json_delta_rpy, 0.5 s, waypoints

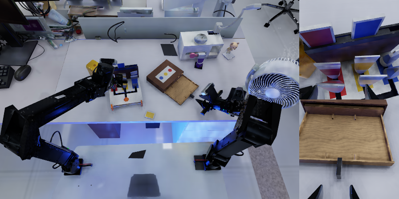R 309 -296 41, 60 60 -53, 70 -71 0, 29. L 381 138 135, 72 -9 -69, -10 -99 2, 50. Camera -121 -16 832, 48 -2 -88, -3 -100 1

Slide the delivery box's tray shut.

{"right": {"position": {"x": 0.0, "y": -0.1, "z": 0.0}, "grip": 0.34}, "left": {"position": {"x": 68.0, "y": -139.8, "z": 37.8}, "rotation": {"roll": 0.9, "pitch": 0.9, "yaw": -20.6}}}
